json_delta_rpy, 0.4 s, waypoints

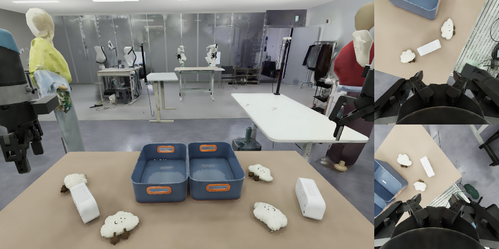R 329 -404 310, 2 0 -100, -67 -74 -2, 85. L 371 380 241, -3 1 -100, -94 -35 3, 85. Camera -27 -24 505, 92 1 -38, 1 -100 -1

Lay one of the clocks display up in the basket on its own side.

{"right": {"position": {"x": 0.0, "y": 0.0, "z": -0.1}}, "left": {"position": {"x": 41.8, "y": -24.3, "z": -68.0}, "rotation": {"roll": -0.6, "pitch": -0.7, "yaw": -33.1}}}
